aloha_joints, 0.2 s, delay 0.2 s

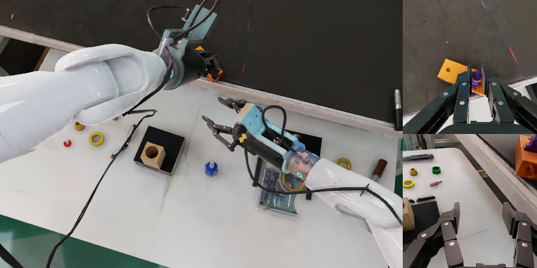R joints 77 -54 -79 67 -33 -24 -9, 567 42 204, 49 79 -37, 87 -48 13, 56. L joints -118 67 90 -79 113 60 -130, 659 71 287, 65 -22 -73, -34 -94 -1, 14. Camera 232 5 931, 34 7 -94, 20 -98 0
[-2.055, 1.170, 1.564, -1.384, 1.979, 1.054, -2.264, 0.15, 1.347, -0.942, -1.373, 1.175, -0.568, -0.410, -0.155, 0.59]

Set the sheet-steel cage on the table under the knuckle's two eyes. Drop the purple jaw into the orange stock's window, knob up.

[-2.046, 1.169, 1.567, -1.391, 1.993, 1.050, -2.276, 0.00, 1.347, -0.942, -1.373, 1.175, -0.568, -0.410, -0.155, 0.58]
